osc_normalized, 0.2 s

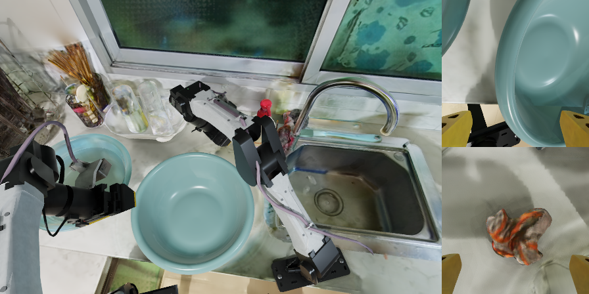R 471 -83 52, 22 -47 -85, -89 -46 3, 84. L 208 212 183, 11 -43 -90, -3 -90 43, 69. Camera -12 18 713, 53 -11 -84, -21 -98 0

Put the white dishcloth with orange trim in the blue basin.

[0.013, -0.032, -0.064, 0.007, 0.002, -0.009, -0.80, 0.000, 0.000, 0.000, 0.000, 0.000, 0.000, -0.44]
